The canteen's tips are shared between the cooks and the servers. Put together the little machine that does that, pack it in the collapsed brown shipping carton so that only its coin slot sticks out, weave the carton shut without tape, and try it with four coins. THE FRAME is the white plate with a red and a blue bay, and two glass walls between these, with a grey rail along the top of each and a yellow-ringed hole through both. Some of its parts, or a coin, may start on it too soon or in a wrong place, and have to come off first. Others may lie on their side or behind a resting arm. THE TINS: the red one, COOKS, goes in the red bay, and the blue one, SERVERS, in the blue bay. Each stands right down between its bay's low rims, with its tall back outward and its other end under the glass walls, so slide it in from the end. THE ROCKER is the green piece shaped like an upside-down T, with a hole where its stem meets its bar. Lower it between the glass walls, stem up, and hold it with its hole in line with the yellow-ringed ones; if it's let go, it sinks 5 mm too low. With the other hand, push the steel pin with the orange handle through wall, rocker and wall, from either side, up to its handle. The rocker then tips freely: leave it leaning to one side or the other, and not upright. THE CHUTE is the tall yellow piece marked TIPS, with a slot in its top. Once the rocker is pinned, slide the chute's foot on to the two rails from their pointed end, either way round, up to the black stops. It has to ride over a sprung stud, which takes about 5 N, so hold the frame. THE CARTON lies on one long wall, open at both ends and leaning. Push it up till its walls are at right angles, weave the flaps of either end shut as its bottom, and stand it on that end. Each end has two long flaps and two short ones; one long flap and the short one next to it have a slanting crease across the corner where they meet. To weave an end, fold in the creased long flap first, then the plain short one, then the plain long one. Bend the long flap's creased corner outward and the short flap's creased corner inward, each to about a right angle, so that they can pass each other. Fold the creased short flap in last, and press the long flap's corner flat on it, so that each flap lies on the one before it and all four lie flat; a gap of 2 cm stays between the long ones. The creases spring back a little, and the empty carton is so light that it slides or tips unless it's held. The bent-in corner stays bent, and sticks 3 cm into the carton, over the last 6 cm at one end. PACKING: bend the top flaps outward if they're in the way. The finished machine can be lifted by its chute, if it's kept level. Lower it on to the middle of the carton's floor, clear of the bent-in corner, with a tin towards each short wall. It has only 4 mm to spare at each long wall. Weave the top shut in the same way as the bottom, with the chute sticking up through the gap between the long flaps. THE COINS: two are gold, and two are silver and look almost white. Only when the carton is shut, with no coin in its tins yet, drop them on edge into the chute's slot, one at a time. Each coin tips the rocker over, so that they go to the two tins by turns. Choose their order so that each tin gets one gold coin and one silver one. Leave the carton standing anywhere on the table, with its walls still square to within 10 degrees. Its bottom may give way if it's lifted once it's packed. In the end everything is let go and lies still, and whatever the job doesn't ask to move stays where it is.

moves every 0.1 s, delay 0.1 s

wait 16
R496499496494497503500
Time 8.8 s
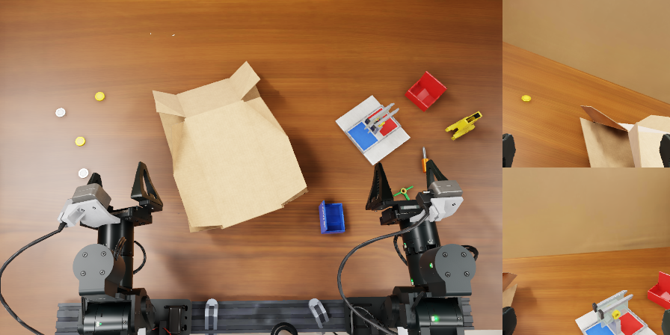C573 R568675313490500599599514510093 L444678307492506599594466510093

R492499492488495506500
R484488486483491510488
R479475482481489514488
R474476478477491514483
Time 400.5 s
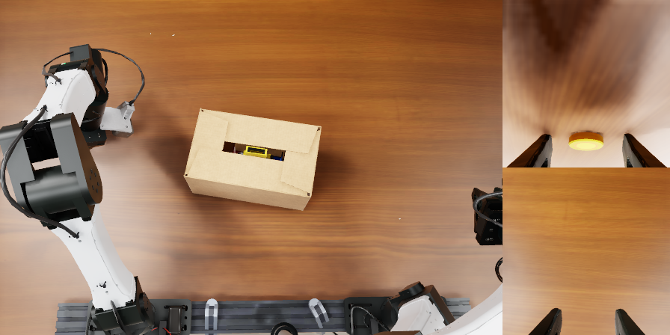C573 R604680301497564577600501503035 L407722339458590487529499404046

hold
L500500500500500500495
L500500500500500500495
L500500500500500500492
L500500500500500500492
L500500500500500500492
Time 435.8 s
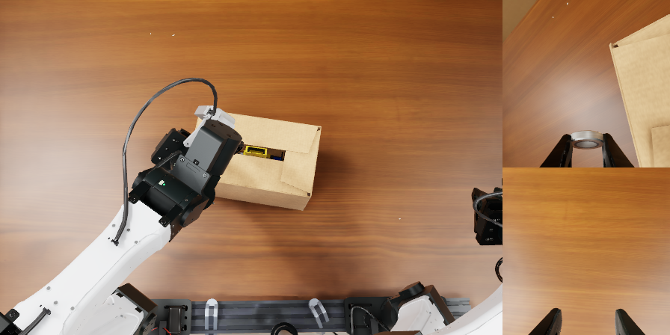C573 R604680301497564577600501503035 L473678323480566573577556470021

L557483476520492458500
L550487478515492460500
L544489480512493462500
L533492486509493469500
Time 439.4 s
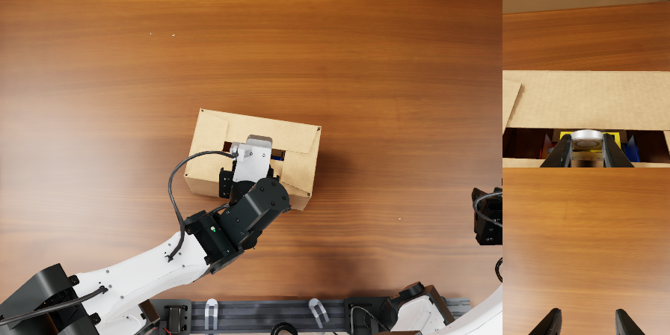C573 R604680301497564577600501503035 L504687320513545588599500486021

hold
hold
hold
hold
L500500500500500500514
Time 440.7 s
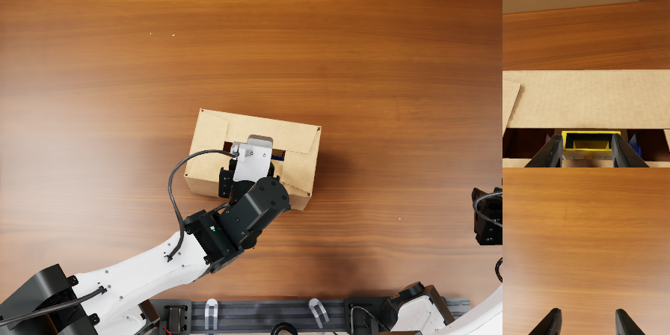C573 R604680301497564577600501503035 L504687320513546588599502485033

L503438492506499492500
L494460483503499496500
L487476478501498498500
L481478472502498497500
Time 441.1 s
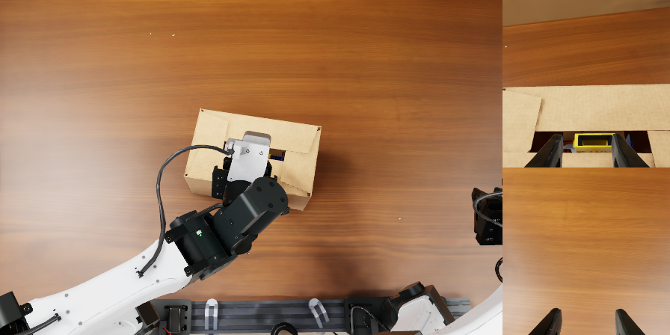C573 R604680301497564577600501503035 L501675316513547587599503483033

L476479467502498497500
L474479467503497496500
L474482469503496496500
L483487482503496496500
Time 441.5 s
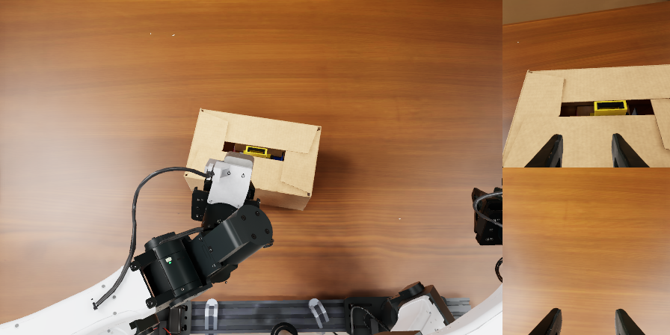C573 R604680301497564577600501503035 L495671306514548587598504482033

L491490493503496495500
L495494498502496497500
L496496498502498498500
L497496498502498498500
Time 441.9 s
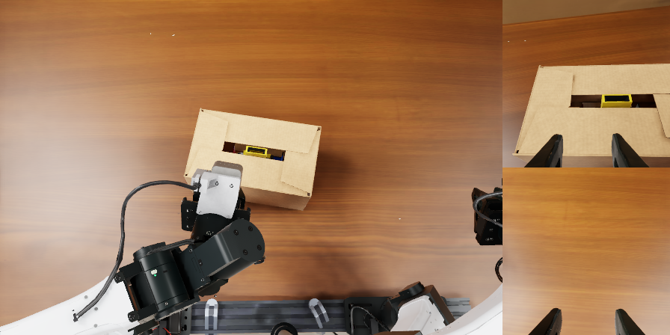C573 R604680301497564577600501503035 L492668302513547588599503484033

L498496498
L498496498
L498496498
L498496498
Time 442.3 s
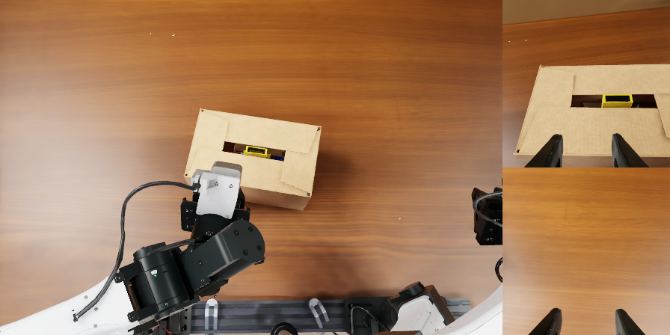C573 R604680301497564577600501503035 L491668302513546588599502484033

L498496498
L497497499
L497498499
hold
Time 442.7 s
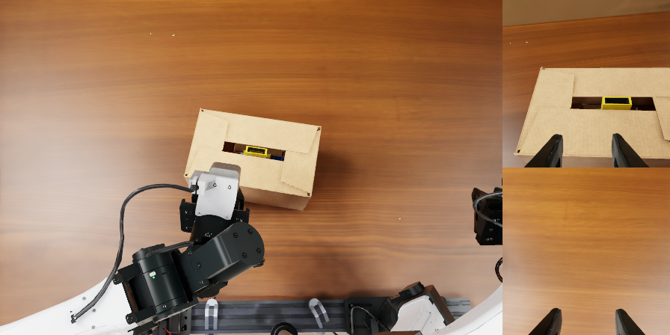C573 R604680301497564577600501503035 L491667302513545588599501485033

hold
hold
hold
hold
hold
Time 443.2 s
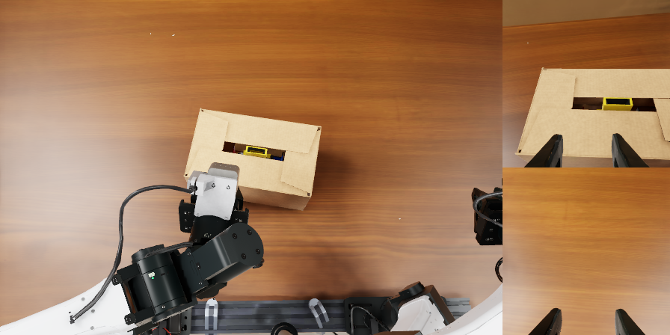C573 R604680301497564577600501503035 L491667302512545589599501486033

hold
hold
hold
hold
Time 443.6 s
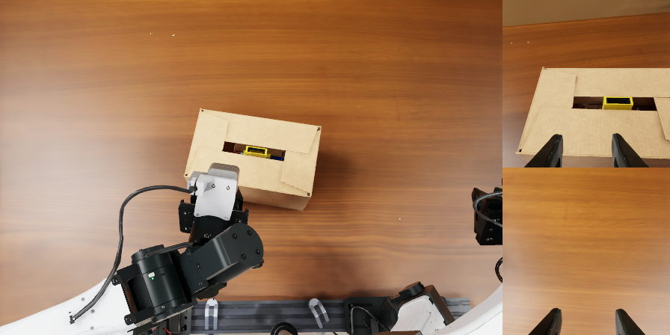C573 R604680301497564577600501503035 L491667302512545589599501486033

hold
hold
hold
hold
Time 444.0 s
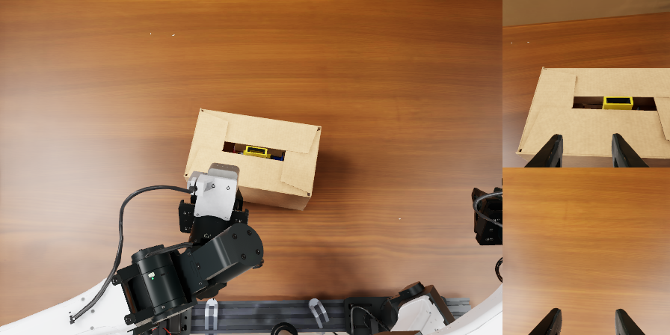C573 R604680301497564577600501503035 L491667302512545589599501486033

done
